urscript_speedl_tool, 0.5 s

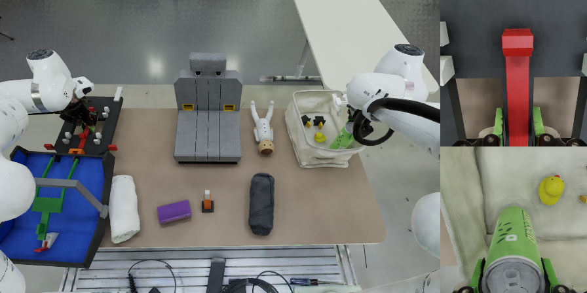R 492 744 567, -1 100 0, 0 0 100, 55. L -496 827 622, 0 100 0, 100 0 0, 27. Camera 897, 2 83 55, 100 -3 0

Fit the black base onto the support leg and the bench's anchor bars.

speedl(in_tool([-0.001, -0.001, 0.017, 0.00, 0.00, 0.00]), a=5) # right
rq_move(211) # right
speedl(in_tool([0.000, 0.000, 0.000, 0.00, 0.00, 0.00]), a=5) # left
rq_move(255) # left
